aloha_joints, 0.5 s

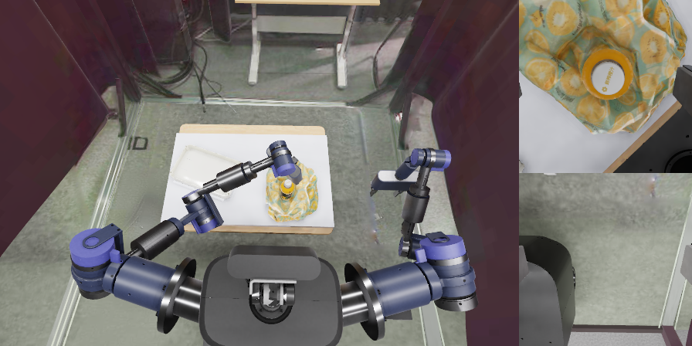R joints 117 -69 -67 -106 14 138 -5, 411 -475 185, 2 1 -100, 1 -100 -1, 90. L joints 30 109 -42 -65 -30 101 -26, 475 -79 222, 18 -18 -97, -73 -68 -1, 90. Camera -122 16 1380, 46 2 -89, 2 -100 -1
[0.529, 1.896, -0.740, -1.140, -0.518, 1.763, -0.449, 1.00, 2.042, -1.203, -1.168, -1.858, 0.246, 2.412, -0.080, 1.00]

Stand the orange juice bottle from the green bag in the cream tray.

[0.602, 1.849, -0.596, -1.077, -0.552, 1.573, -0.492, 1.00, 2.042, -1.200, -1.165, -1.855, 0.248, 2.410, -0.083, 1.00]
